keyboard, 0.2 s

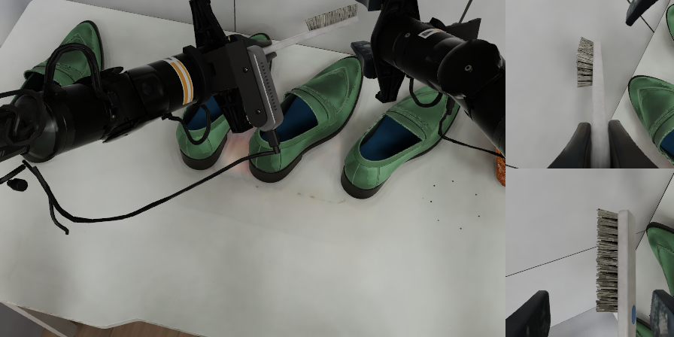R 149 500 494, -32 48 82, 2 87 -50, 57. L 13 500 443, 69 35 63, 30 66 -69, 9. Camera 763, 0 88 48, 100 0 0

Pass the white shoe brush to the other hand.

R> a13 f6 s3 i3 e7 j1 L> s1 k13 q6 l11 x9
